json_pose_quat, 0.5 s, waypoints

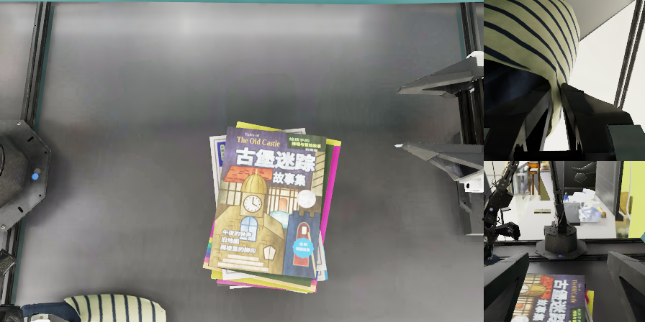R 4 -182 348, 1 99 13, 100 -1 -1, 61. L -260 250 96, -2 -86 -51, 6 -51 86, 4. Camera -169 0 809, 25 2 -97, 2 -100 -2
{"right": {"position": [0.004, -0.182, 0.348], "rotation": [0.534, -0.470, -0.460, -0.531], "gripper": 0.061}, "left": {"position": [-0.260, 0.250, 0.096], "rotation": [0.495, 0.868, 0.021, -0.021], "gripper": 0.004}}

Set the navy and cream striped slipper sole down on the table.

{"left": {"position": [-0.254, 0.252, 0.086], "rotation": [0.497, 0.868, 0.002, -0.011], "gripper": 0.000}}
